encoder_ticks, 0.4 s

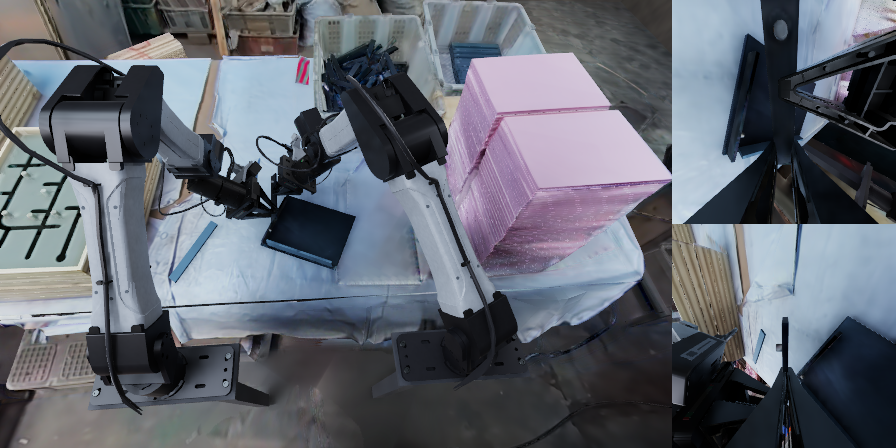R joints 25 150 93 -10 -39 32, 423 84 98, 2 70 -71, 3 -71 -70, 4. L joints -2 139 70 -19 45 -3, 365 99 95, 0 -71 -70, 0 -70 71, 18. Camera -72 -4 768, 50 -7 -86, -7 -100 4
2336,3750,3111,1935,1606,2417,4,2030,3631,2841,1837,2561,2015,18

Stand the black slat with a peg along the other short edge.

2334,3748,3102,1941,1603,2421,0,2030,3631,2841,1837,2559,2016,54
